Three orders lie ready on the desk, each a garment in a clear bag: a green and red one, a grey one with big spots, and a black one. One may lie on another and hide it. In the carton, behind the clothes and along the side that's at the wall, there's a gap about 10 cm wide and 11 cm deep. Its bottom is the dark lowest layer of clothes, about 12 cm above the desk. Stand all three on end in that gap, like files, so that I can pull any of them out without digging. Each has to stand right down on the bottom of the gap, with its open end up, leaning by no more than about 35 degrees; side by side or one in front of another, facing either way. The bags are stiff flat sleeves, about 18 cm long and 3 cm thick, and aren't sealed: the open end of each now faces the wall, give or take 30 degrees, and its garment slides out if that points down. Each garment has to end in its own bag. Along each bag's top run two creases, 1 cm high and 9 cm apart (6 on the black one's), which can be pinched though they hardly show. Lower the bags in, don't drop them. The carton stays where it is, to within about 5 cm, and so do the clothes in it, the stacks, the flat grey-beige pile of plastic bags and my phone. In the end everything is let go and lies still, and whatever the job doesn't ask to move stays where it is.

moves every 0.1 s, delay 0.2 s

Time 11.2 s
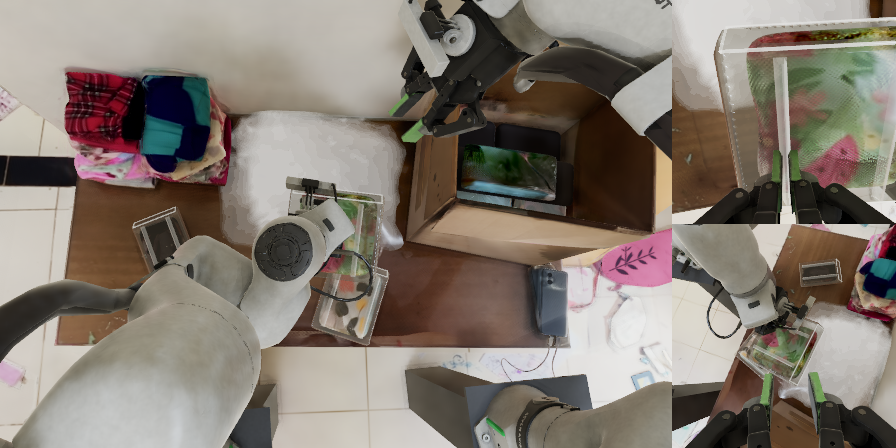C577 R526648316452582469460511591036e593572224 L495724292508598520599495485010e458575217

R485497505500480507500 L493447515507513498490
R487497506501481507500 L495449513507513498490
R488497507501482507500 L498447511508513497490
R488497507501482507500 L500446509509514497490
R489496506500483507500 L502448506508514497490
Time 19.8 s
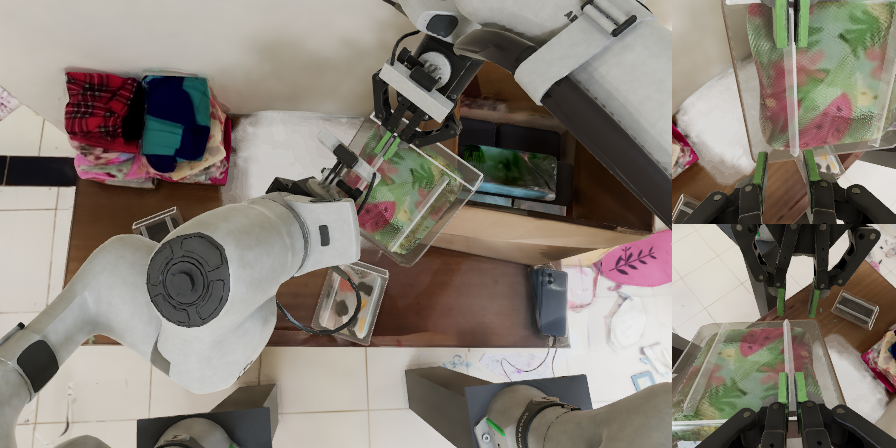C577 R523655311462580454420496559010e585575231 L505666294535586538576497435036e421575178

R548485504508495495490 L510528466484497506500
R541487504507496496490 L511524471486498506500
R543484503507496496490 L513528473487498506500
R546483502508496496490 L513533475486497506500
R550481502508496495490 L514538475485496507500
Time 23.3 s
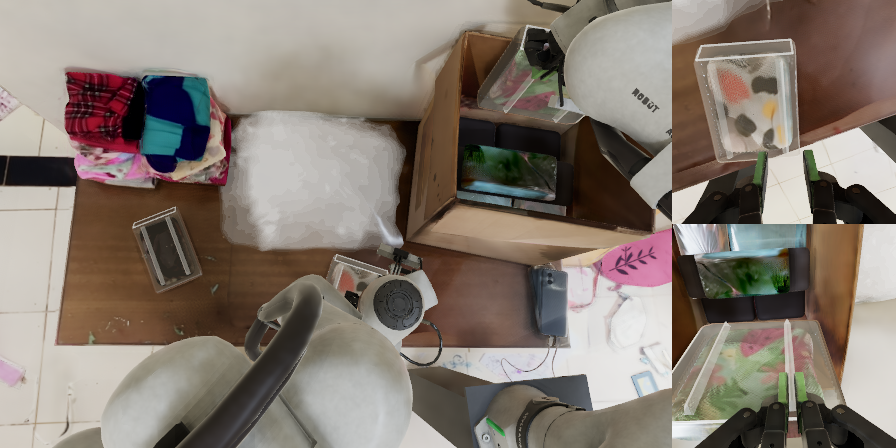C577 R583662346499599517401497516010e601571219 L529751261503600502594497467036e486589225

R516517519501500496490 L500528493498498503500
R515514517500501497490 L499525493498498503500
R514512516 L497522493498498503500
R514512516 L497521494499499502500
R514512516 L496520493
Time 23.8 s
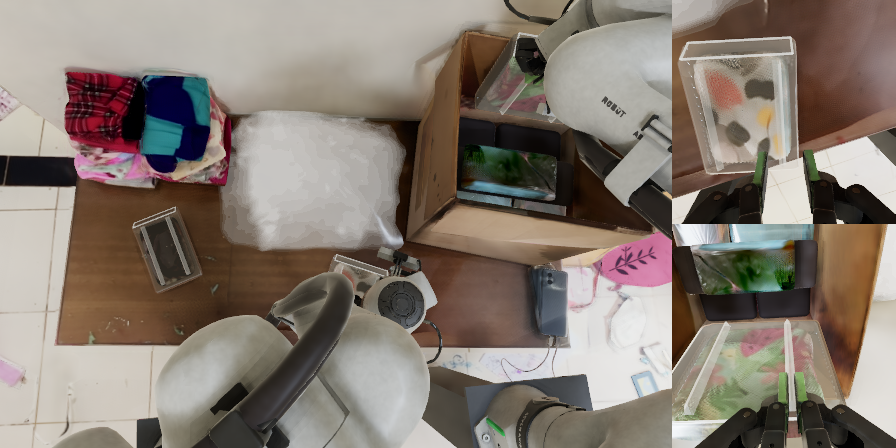C577 R584669348502598518401499515010e598572222 L530758261502600501595498469036e492595228

R513513516 L496521493
R512512516 L495519493498499503500
R512509515 L496517493498499503500
R511506515 L496515493498499502500
R511504514 L495513493498499502500
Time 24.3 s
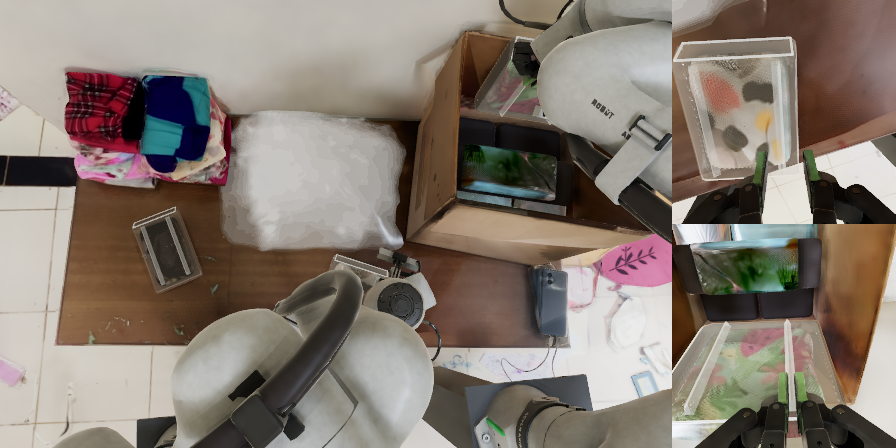C577 R584672349503598518401500515010e597572223 L531761261502600501595498469036e493597229

R511504514 L495513493498499502500
R511504514 L494512493498499502500
R510503513 L495511494
R507501512 L497508496
R502499509 L499504499
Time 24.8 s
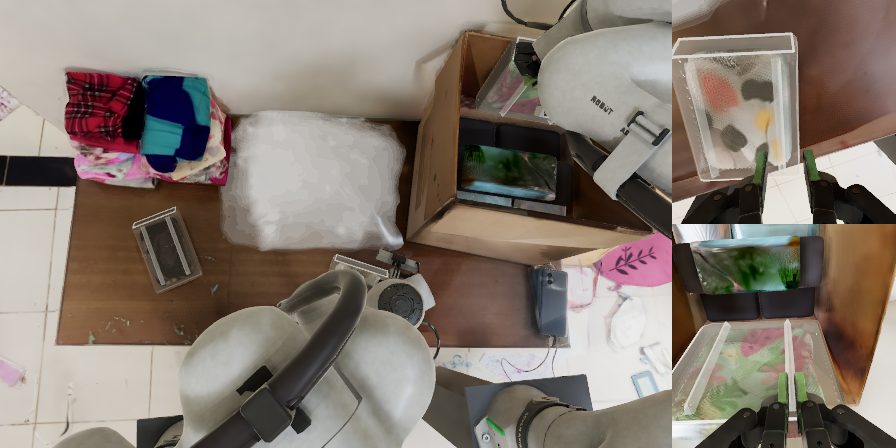C577 R586673350502598518401500516010e597572224 L530763260501600500595499469036e494598230

R500499505
hold
R499498498 L500498500
R499498496 L499498500
R499498495 L499498500
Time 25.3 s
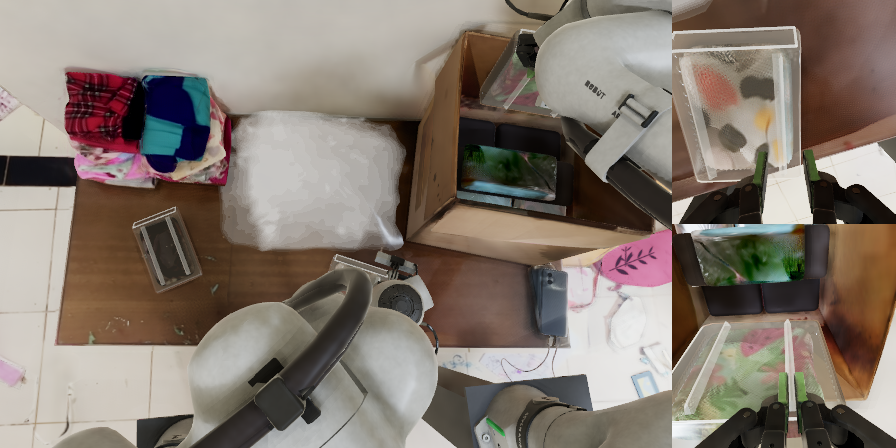C577 R588674353504598518401501517010e594573228 L530765259500600500595500470036e496600231

R499499495 L499498500
R499499496 L499498499
R499498496 L499498499
R499498497 L500498499
R499498497 L499498499
R499498497 L499498499
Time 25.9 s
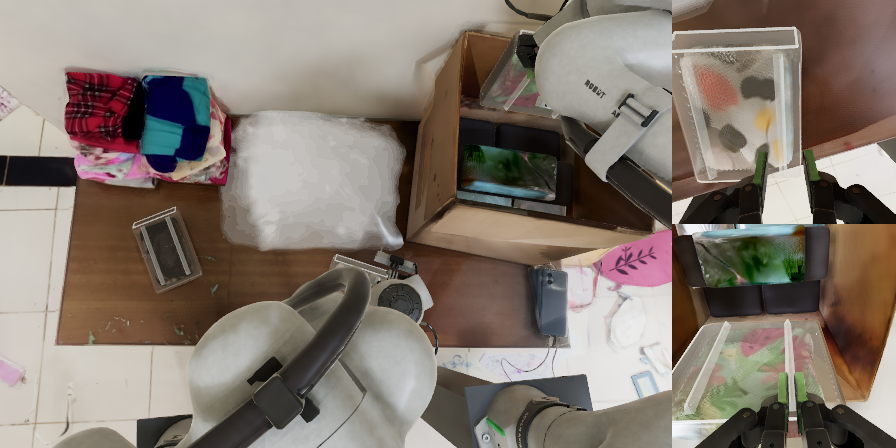C577 R588674353504598517401501517010e594573228 L530765259500600500595500470036e495600231

R499498498 L499498500
R499498498 L499498500
R499498498 L499498500
R499499498
R499500498
R499501498
R499501498 L498499499
R499502498 L498500499
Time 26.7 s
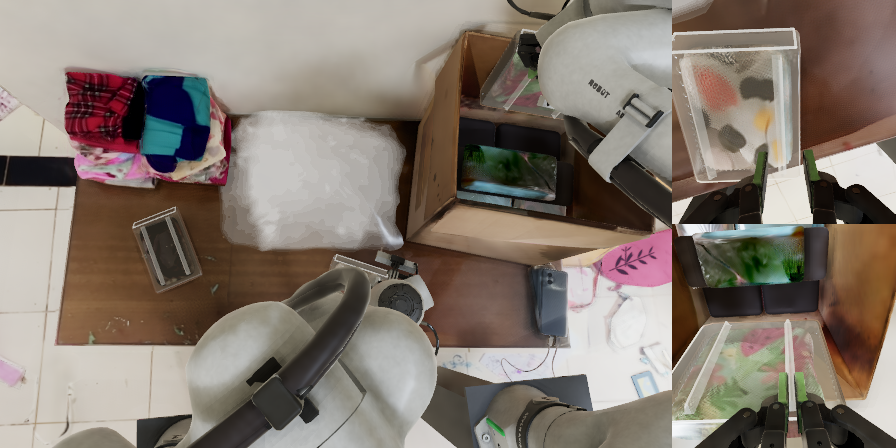C577 R588673352504598517401501517010e595573227 L530765259501600500595499470036e495599231

R499502498 L498500499
R499501499
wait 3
R502507502 L499509501
R504514504 L497518502498501499500
R508527509 L496525503
R512538515 L497532503498501498500
R516544520 L499535504
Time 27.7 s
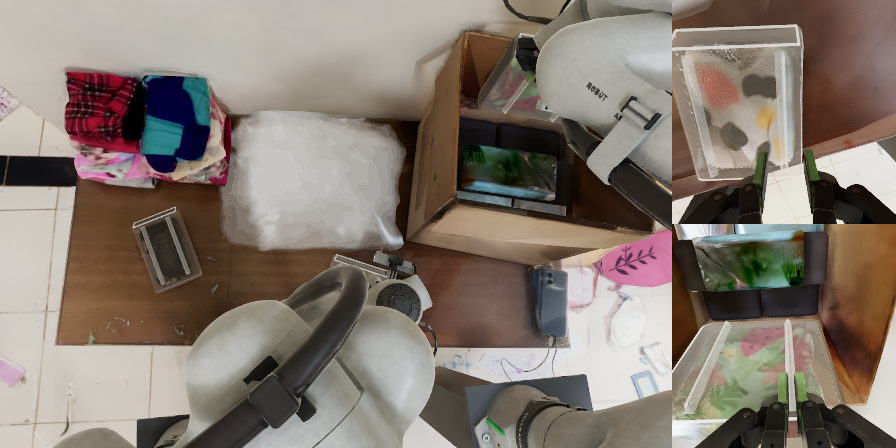C577 R587675351503599516401500516010e595573228 L529765259500600499595499470036e495600232

R519551524 L503533504
R518555526500501498490 L507529504
R518558527 L509526503
R514546523 L509521503
R510546522 L508518503
